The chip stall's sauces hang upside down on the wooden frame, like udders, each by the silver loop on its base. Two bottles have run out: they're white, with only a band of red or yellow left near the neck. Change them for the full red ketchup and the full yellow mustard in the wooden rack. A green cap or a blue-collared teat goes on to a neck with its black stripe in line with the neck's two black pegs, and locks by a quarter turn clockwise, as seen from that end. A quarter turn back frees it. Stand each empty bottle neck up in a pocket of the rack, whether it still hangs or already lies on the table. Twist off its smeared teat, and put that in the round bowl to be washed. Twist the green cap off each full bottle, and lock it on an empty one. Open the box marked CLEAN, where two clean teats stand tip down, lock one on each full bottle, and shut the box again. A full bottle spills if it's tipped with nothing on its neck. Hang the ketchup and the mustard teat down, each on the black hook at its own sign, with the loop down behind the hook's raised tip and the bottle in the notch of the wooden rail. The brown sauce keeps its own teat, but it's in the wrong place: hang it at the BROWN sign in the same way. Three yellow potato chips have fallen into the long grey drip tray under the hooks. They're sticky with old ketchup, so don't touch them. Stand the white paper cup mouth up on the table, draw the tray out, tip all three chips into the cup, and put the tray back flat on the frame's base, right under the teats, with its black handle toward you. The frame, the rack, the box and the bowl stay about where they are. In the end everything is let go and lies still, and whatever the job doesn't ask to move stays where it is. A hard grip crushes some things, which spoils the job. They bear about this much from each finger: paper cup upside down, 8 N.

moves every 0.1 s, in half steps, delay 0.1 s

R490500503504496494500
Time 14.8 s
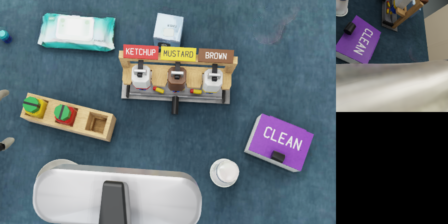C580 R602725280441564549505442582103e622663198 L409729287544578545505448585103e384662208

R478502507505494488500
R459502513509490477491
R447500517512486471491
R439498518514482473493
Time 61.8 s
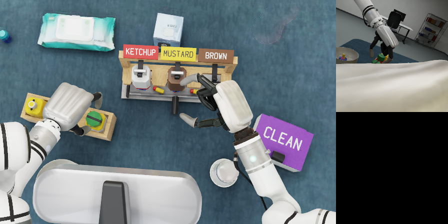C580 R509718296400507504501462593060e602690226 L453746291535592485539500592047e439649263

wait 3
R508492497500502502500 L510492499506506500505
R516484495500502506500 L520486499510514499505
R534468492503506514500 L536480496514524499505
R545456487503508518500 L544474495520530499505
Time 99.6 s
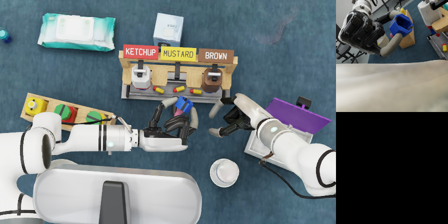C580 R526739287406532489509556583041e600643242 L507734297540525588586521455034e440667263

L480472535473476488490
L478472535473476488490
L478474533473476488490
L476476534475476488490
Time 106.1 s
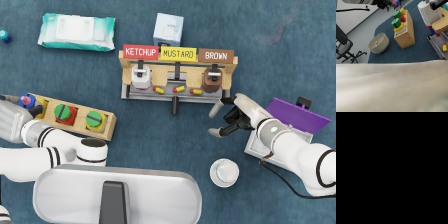C580 R526739287406532489509556583041e600643242 L414747300514578561403499523034e420670256

L502518496
L502518500
L502518500
L502518498e510500505
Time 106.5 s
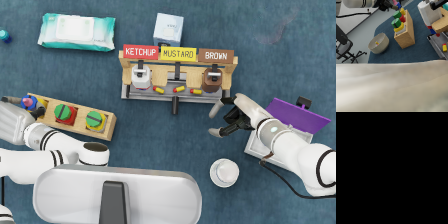C580 R526739287406532489509556583041e600643242 L414750300514578562403498524034e421673256

L502518498e512500505
L504518498
L502512500
L502506500
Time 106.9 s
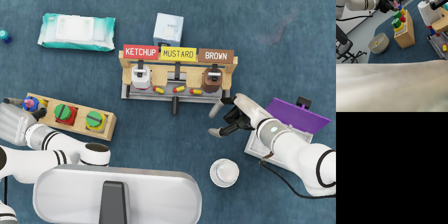C580 R526739287406532489509556583041e600643242 L414752300513578562403498524034e423673257

L502504500
L502504498
L502504498
L502504498
L502504498
L502504498
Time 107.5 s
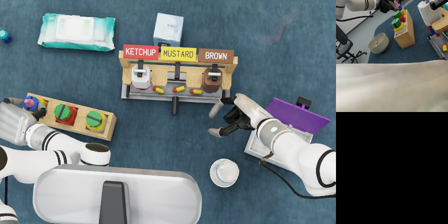C580 R526739287406532489509556583041e600643242 L414753300513577562403498524034e422673256

L502504498
L502504498
L502504498
L502504498
L502504498
L502504498
L502502498500508498490
L502502498500516498490
L500502500500528498490
L500502500498536500490
L500502500498538500490
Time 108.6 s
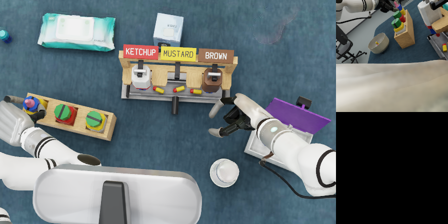C580 R526739287406532489509556583041e600643242 L414753300523577559408498538034e418671255

L500502498500538498490
L500502498500540498490
L500502498498540500490
L500502498498538500490
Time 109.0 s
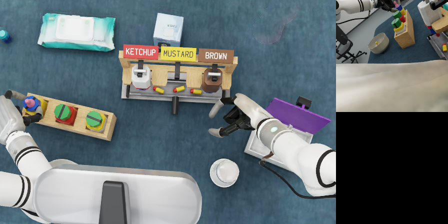C580 R526739287406532489509556583041e600643242 L414753300539577550422498563034e411666252

L500502498500538500490
L500502498500540500490
L500502498498540500490
L500502498498540500490
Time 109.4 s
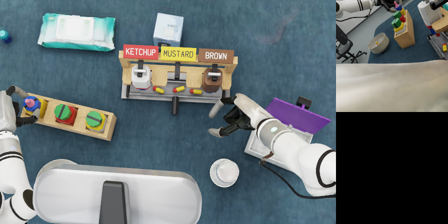C580 R526739287406532489509556583041e600643242 L414753300551577538443498582034e404660248

L500502498498540500490
L500502498498540502490
L500502498498540502490
L500502498500540502490e481492477
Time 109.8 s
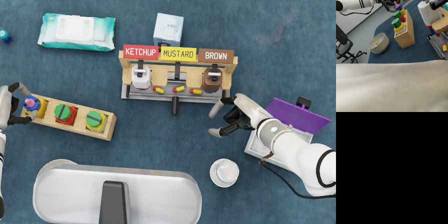C580 R526739287406532489509556583042e600643242 L414753300560577522468498595034e400656244

L500502498500542502490e483498481
L500502498498540500490
L502502498498540502490
L502502498500540504490
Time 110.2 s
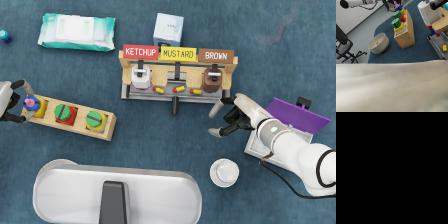C580 R526739287406532489509556583042e600643242 L414753300564577504496499600034e398656241

L502502498500542502490
L502502498500542502490
L504502496502542502490
L504500496502534502490
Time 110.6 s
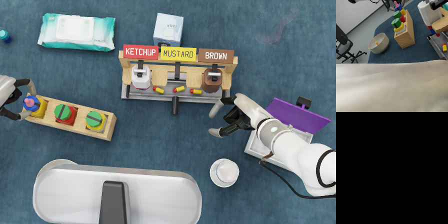C580 R526739287406532489509556583042e600643242 L413753301562577485524499597034e398662241

L504502496500526502490
L504500498500514500490
L504502498
hold
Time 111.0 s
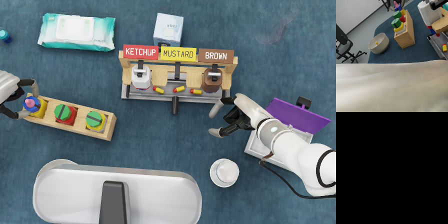C580 R526739287406532489509556583042e600643242 L414753300559578477539499592034e399669241

hold
hold
R496498502506498502505 L502480498
R490494503514496501505 L502462498
R482490503520496503507 L498436504
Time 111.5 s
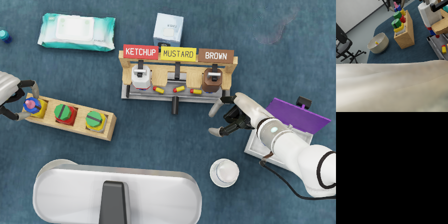C580 R526739287406532489508553585042e601645242 L414751299559577476539499592034e399666241

R478488505524496504507 L498424506
R480488505522496505508 L503420508504500498490
R482490503520496505506 L511422509506500498490
R482490503520496505500 L513424509506500496490
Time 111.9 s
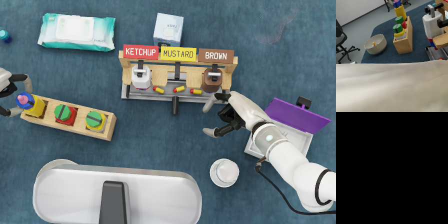C580 R522737288406532491504538592048e605655238 L415738300560577477538498592034e399653242

R482490503518496505506 L525432516513500489490
R482490505518494503506 L539440520519498485490
R484490505520494503505 L550442523519496481490
R490494503512498503500 L527460518511498489490
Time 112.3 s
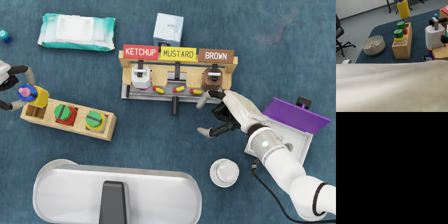C580 R518735289405531492499525597051e607663235 L421726302566574484537487592034e399646242

R490494503512500503506 L537468510509498487490
R486490507518496503506 L556468504511496479490
R484490505518496503505 L568462504512496475490
R484490505518496503507 L568474498508496475490
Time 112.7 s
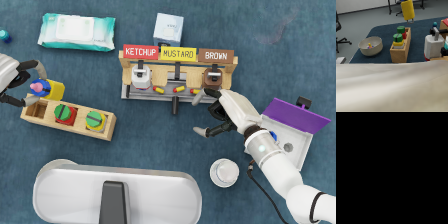C580 R516733290405530493497515599053e608670232 L429721303572568489534479592034e399645242

R484490505520496505506 L567486490502496474490
R484490505520496505500 L569490488502496474490
R490494503510498503500 L542490495503496484490
R488494503512498503505 L542492491503496484490
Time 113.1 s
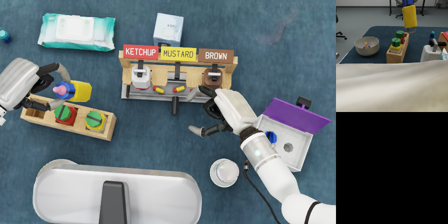C580 R513731291404529494494501600056e608679227 L444718301584554493527470592034e399648242

R486490507518496503505 L555494488505494480490
R482490503518494503500e493532484 L573496481502496474490
R490494503510498501500 L542494491503496484490
R490494503512498503500 L540496491505496486490e496536494
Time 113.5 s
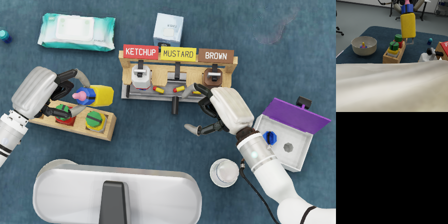C580 R511730292404528494491490599057e607684224 L455718297590543496521466592034e399655243

R486492505518496503500 L555498486509492479490
R484492503520496503500 L571500477506494474490
R490494503510498503500 L541498489503496484490
R492496503510498501500 L538498492507494486490
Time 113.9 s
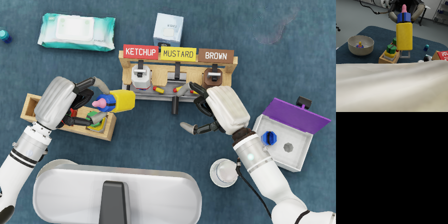C580 R508728293404526495489478597057e605689221 L466719294595532501513460591034e400666242

R490492505514496501500 L543500489511492483490
R488494503512496501500 L549502483507496482490
R492496503510498501500 L537498488507496486490
R494496502508498501500 L528498492505496490490
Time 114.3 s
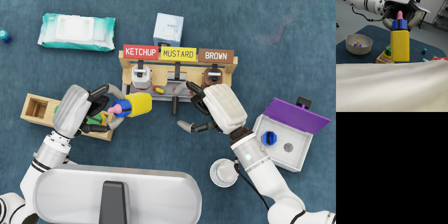C580 R506727293404526495487470595058e604692220 L474721291597523506505455589034e403677241

R494498502506500502500 L522498495503496490490
R494498500506500502500 L518496495505496492490
R494498498 L516496495506498494490
R496498500504498500500 L514496497504498494490
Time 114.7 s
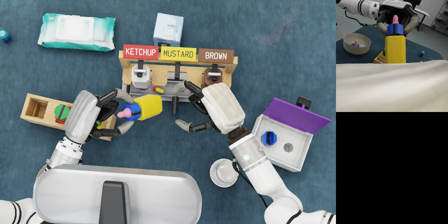C580 R505726294403525496487466593058e603693220 L479721290598517508501452588034e406684240

R496496500 L512496497504498494490
R496498500504498502500 L512496497504498494490
R496498500506500502500 L512496497504498496490
R496500500 L508496499
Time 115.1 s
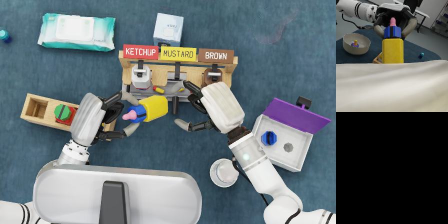C580 R505726294403525495486463592058e602694221 L482722289599514510498451587034e408688239

L502494500
L500494502
L500494502
L500494502
L498494502
L500494500
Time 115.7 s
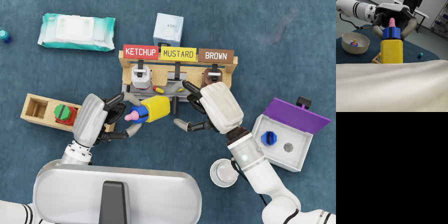C580 R505726294403525496486462592058e602694221 L483722289599513510498451587034e409689239

hold
hold
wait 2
R494506502498498506500
R486514503499496510500
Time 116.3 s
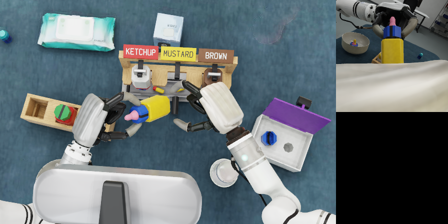C580 R504726294403525496486462592058e602694221 L483721289599513510497450587034e409689239

R478522503499494510500
R474522504499494510500
R476522504499496508500
R480516503499498508500
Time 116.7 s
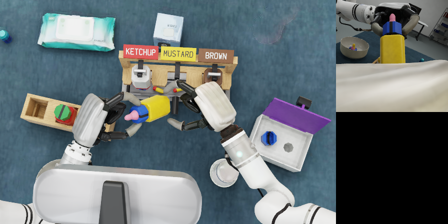C580 R500730295402516492487463592058e597697224 L483721289599513510497450587034e409689239

R486510501
R488506501
R488506503
R488506503
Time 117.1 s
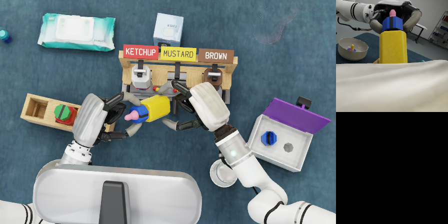C580 R498733295401513491487463592058e593700225 L483721289599513510497450587034e409689239

R488506503
R486506503
R490502503
R496498500500498502460e497496510
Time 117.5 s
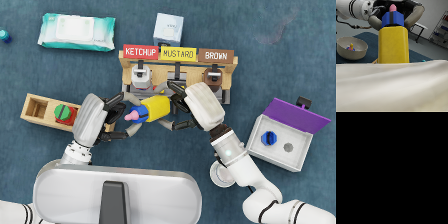C580 R495734296401513491487463592058e591701226 L483721289599513510497450587034e409689239

R500498502500500502460e499494510
R502502500500500500462
R502502500500500498461
R500502502500500498461
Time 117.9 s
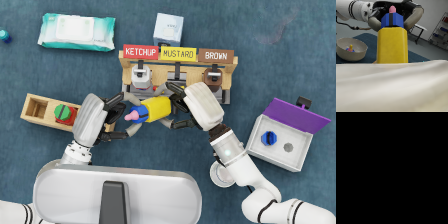C580 R495734296401512491487462592044e590700227 L483721289599513510498450587034e409689239

hold
hold
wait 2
L500500500500500498525
L500500500500500498525
